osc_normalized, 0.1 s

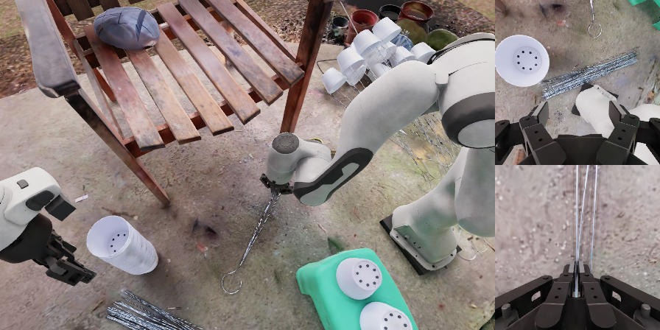R 324 -117 31, 0 -1 -100, -80 -60 0, 3. L 231 395 442, -24 -10 -97, -88 -41 26, 73. Camera 18 156 969, 42 -22 -88, -45 -89 0

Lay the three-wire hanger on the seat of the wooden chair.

[-0.016, 0.013, 0.126, 0.000, 0.000, 0.000, 1.00, 0.000, 0.000, 0.000, 0.000, 0.000, 0.000, -0.72]
